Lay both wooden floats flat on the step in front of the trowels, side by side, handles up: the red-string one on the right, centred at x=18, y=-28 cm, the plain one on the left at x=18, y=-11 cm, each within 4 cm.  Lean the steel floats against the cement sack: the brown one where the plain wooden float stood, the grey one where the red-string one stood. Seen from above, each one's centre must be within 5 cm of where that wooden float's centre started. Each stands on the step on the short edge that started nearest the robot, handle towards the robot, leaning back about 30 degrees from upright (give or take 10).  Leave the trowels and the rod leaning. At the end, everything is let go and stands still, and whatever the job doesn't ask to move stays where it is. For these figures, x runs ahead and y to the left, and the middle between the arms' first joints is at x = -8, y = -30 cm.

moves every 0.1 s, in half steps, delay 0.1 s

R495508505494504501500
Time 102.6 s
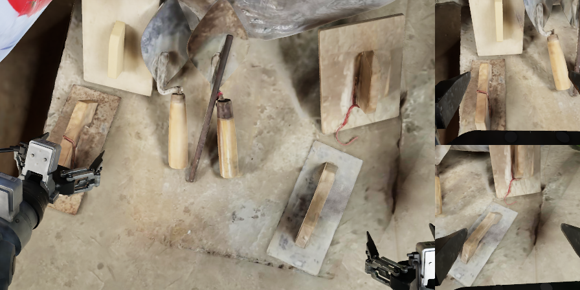C571 R571743299492558581599498511102e588668155 L440743337527559576594499467101e420683190

R490518510488506503500
R476526522480512504492
R472534529473518506492
R463532537471518509488e473578570
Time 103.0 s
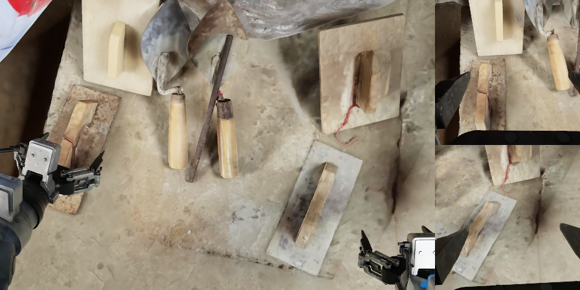C571 R568751301498571571600501502095e587675162 L440743337527559576594499467101e420683190

R466532539471518507492e556570600
R465536537472514504490
R465538537472512504493
R469540534470512503491e574542655
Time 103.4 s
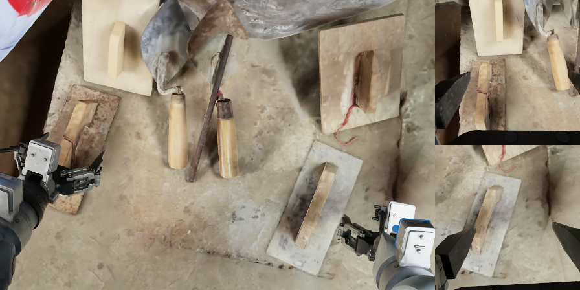C571 R561761307502587549599506484082e596689187 L440743337527559576594499467101e420683190

R470538538470514503494e533540646
R472538541472514502490
R470540540470516505493
R471542533468518505490e466528610
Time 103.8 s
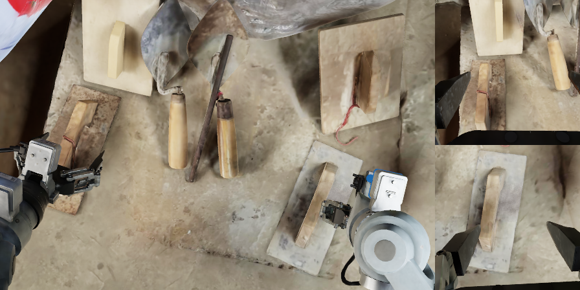C571 R554769312503596527596505472071e598696212 L440743337527559576594499467101e420683190

R479536533474516502493e469518599
R487524525484510502500
R488522519486508501493
R489522513484508502494e499496560
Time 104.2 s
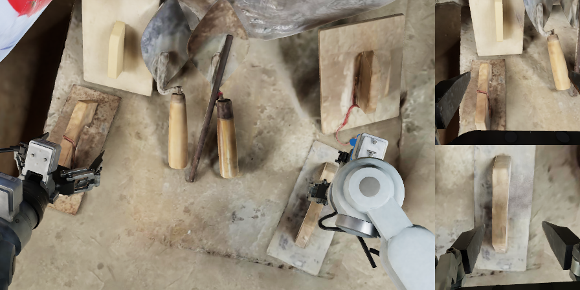C571 R551775315504599514593502465064e593699226 L440743337527559576594499467101e420683190

R489518517486508503500e513490565
R502516516489506498500
R496514511492504500500
R493508506494502501500e521486536
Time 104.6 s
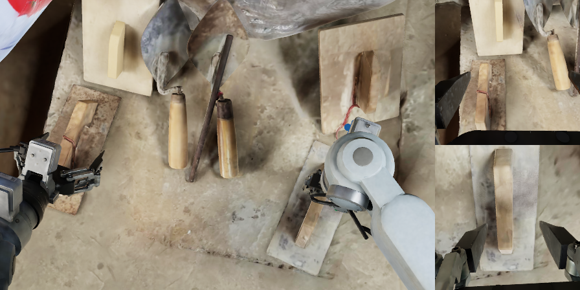C571 R549778318502600505591501460060e594697236 L440743337527559576594499467101e420683190

R497508505494504501500e530482542
R502508510494504499500
R494510510492504500500
R494508508494502499500e513484538
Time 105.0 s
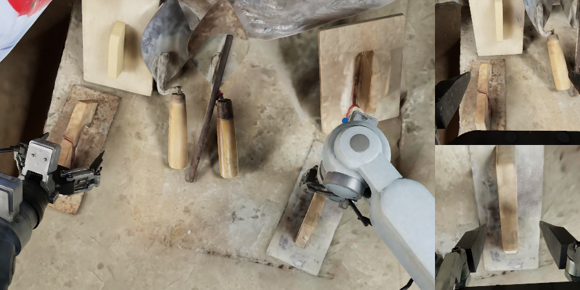C571 R548780318501600500590499457060e596696241 L440743337527559576594499467101e420683190

R497504505e523484530
R510500506
hold
hold
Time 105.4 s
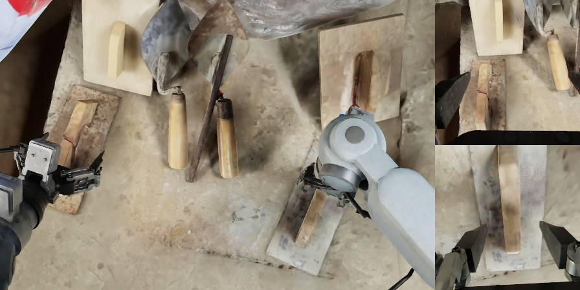C571 R548780319502600499590498457060e597694245 L440743337527559576594499467101e420683190

hold
R500514500500500500495
R498526500500500500495
R500536498500500500492e517486519
R497536497500500500494e522482526
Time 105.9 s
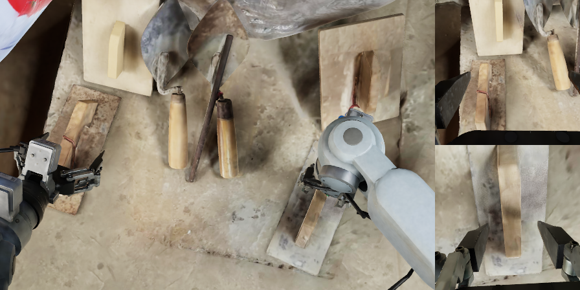C571 R547785319500600500590499457053e598693246 L440743337527559576594499467101e420683190

R508530500
R502524500
R500518500e512488518
R498516498e517484523
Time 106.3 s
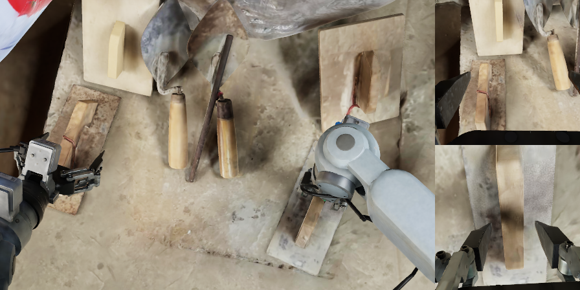C571 R547790319501600499590499457051e599692249 L440743337527559576594499467101e420683190

R505514503
R502514500
R500514500
R496510501e510488516
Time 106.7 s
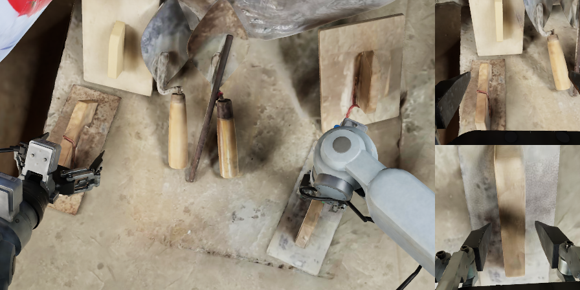C571 R547793319501600499590499457051e601690252 L440743337527559576594499467101e420683190

R498506500500498500460e512486518
R505504503502498500460
R502504502500500500461
R500502500500500500477
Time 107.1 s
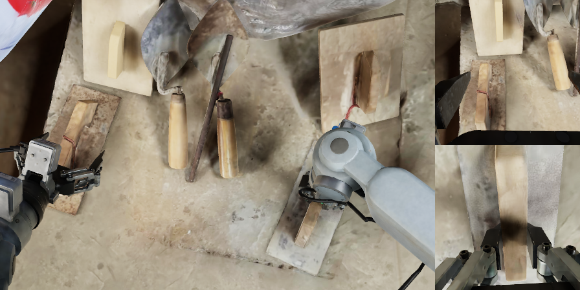C571 R547793319501600500591499458024e602689254 L440743337527559576594499467101e420683190

R500502500500500500477
R500502500500500500477
R500496498
R500490498
R503484495500492500490
R505480493500484500490e529480510
